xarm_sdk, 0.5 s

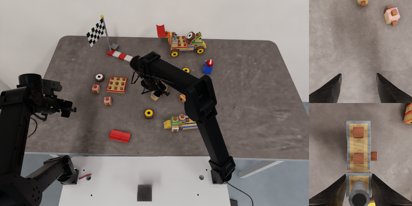R 377 -45 85, 19 -17 -97, -65 -76 1, 31. L 231 323 173, 42 -9 -90, -21 -98 0, 44. Camera -142 -32 836, 52 -1 -86, 0 -100 1
right.set_servo_cartesian([377.3, -45.1, 84.8, 179.7, -14.9, -40.8])
right.set_gripper_position(300)
left.set_servo_cartesian([231.5, 322.6, 173.5, 179.9, -25.2, -12.0])
left.set_gripper_position(422)

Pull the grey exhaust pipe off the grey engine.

right.set_servo_cartesian([371.9, -44.0, 103.1, 179.6, -11.2, -40.3])
right.set_gripper_position(0)
left.set_servo_cartesian([248.6, 315.4, 167.1, 180.9, -27.7, -14.5])
left.set_gripper_position(424)
